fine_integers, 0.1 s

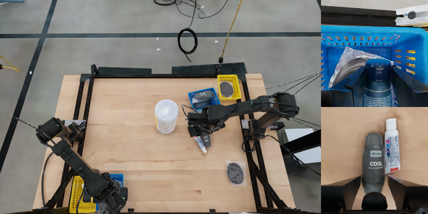R 14 -209 28, 0 0 -100, -28 96 0, 51. L -305 262 37, -29 15 -95, -1 99 16, 28. Camera -280 15 1011, 41 0 -91, -1 -100 0
1404,-20879,2817,-4363,31097,-47,5068,-30522,26188,3692,539,-28393,-2240,2774

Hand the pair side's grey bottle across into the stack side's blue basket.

1402,-20849,2610,-4360,31094,21,869,-30494,26224,3391,547,-28399,-2168,4020
